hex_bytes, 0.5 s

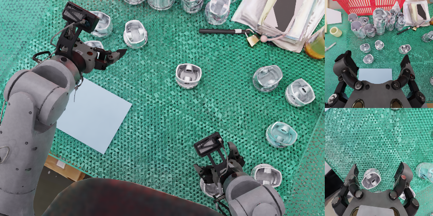R 139 982 51, -26 83 50, 89 0 47, 107. L -146 797 324, 37 57 73, 88 2 -47, 121. Camera 1075, 0 98 19, 100 0 0

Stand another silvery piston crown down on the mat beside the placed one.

4846DE5AF89C81470B1B6800800800800800800000
